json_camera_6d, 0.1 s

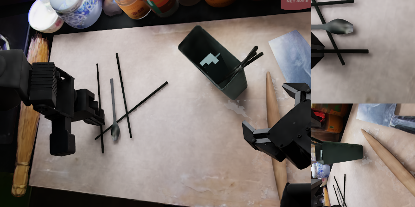R 187 8 548, -21 -36 91, -71 69 11, 81. L -146 40 842, 38 35 86, -92 22 32, 5. Camera 735, -37 -25 -89
{"right": {"position": [0.187, 0.008, 0.548], "rotation": [0.670, 0.623, 0.404, -0.712, 0.693, 0.113], "gripper": 0.081}, "left": {"position": [-0.146, 0.040, 0.842], "rotation": [0.080, 0.909, -0.408, -0.920, 0.225, 0.320], "gripper": 0.005}}

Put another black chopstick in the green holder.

{"right": {"position": [0.187, 0.008, 0.548], "rotation": [0.669, 0.623, 0.405, -0.713, 0.692, 0.114], "gripper": 0.082}, "left": {"position": [-0.151, 0.034, 0.826], "rotation": [0.081, 0.909, -0.410, -0.920, 0.227, 0.320], "gripper": 0.000}}
